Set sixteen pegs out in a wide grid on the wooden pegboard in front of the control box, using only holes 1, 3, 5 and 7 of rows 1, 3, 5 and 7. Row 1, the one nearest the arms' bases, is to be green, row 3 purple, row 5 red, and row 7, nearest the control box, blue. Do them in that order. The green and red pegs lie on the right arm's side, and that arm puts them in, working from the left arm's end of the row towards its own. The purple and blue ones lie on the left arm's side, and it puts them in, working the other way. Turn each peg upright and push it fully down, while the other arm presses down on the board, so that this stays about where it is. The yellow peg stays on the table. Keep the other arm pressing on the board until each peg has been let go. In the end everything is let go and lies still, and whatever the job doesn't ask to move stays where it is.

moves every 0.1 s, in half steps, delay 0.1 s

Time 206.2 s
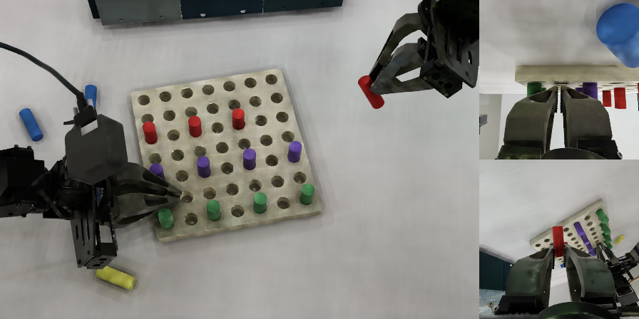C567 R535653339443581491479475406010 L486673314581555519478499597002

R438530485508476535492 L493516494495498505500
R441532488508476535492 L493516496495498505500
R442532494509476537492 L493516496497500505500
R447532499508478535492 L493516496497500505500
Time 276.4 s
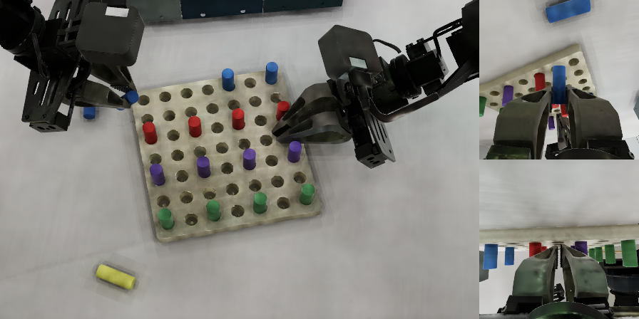C567 R513672332418555483519499402002 L472664339552585505514485598012

R503524488499496494500 L523486522494480476490
R503524486499496494500 L527486523492480473490
R503526486498496493500 L523486522493484478490
R503524488498496493500 L523486524495482478490
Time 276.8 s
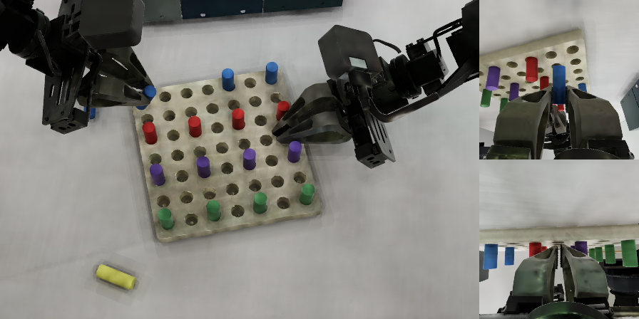C567 R513672332418555483519499402002 L477664341563578506501491600012

R503526486498496493500 L523488524494482476490
R503526486498496493500 L523488522494482476490
R503524486499496494500 L514488520498488483490
R503524486499496494500 L511490521499488485490
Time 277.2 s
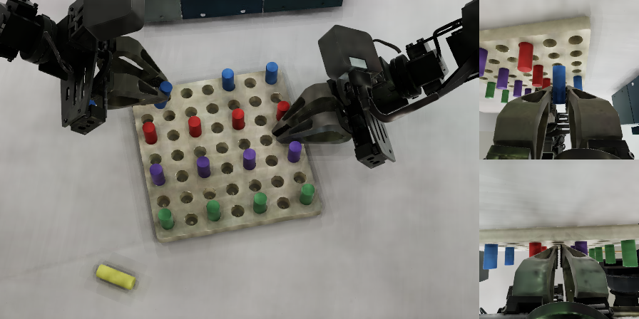C567 R513672332418555483519499402002 L482664342571570508491498600012

R503526486498496493500 L511492521498488483490
R503524488498496493500 L514494520496488483490
R503526486498496493500 L509492521499488485490
R503526486498496493500 L507494522499490485490
